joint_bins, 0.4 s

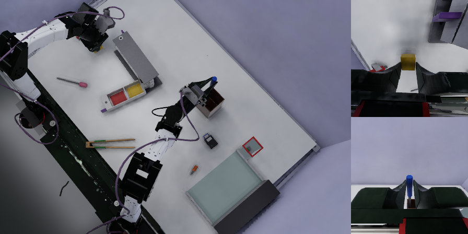R joints 23 117 70 63 21 -6, 561 -134 240, 96 2 26, 2 -100 -1, 18. L joints 11 100 67 -36 5 14, 355 362 46, 37 -2 -93, -8 -100 -1, 40. Camera 199 -348 1356, 15 18 -97, 75 -66 0

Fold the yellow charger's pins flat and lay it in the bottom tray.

128 128 128 128 128 128 0 129 128 120 141 130 128 60
